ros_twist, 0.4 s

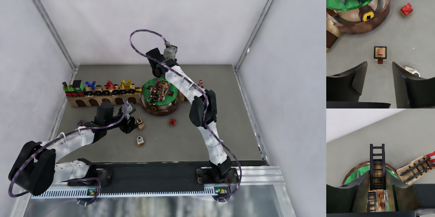R 525 -83 198, 78 -37 -51, -43 -90 1, 32. L 259 109 93, 48 -71 -51, -82 -57 1, 51. Camera -184 -23 902, 54 -2 -84, -2 -100 2

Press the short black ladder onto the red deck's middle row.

right_twist: {linear: {x: -0.020, y: 0.008, z: -0.114}, angular: {x: -0.03, y: 0.06, z: 0.01}}
right_gripper: {position: 0.017}
left_twist: {linear: {x: 0.000, y: 0.000, z: 0.000}, angular: {x: 0.00, y: 0.00, z: 0.00}}
left_gripper: {position: 0.051}
